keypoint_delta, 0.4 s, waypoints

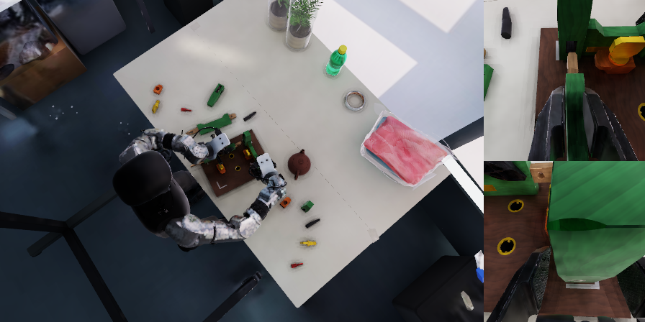R 56 1225 324, -36 60 72, 90 1 44, 55. L -48 1210 381, 72 60 36, 45 0 -89, 14. Camera 1257, -1 97 26, 100 1 0

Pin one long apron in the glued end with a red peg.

R498502501496502496504502500 L500500500494500513507500488
